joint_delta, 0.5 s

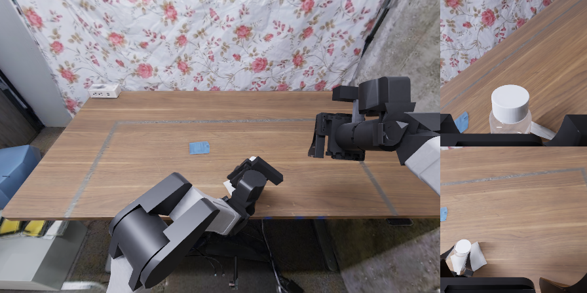R joints 1 79 80 -46 -2 6, 353 -235 228, 69 4 -72, -3 -100 -9, 61. L joints -46 122 59 46 -31 24, 434 -48 48, 94 -23 -24, -33 -79 -53, 42. Camera 11 43 627, 69 -3 -73, -3 -100 1

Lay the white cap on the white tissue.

R510606605388414596501 L490406353592389610458
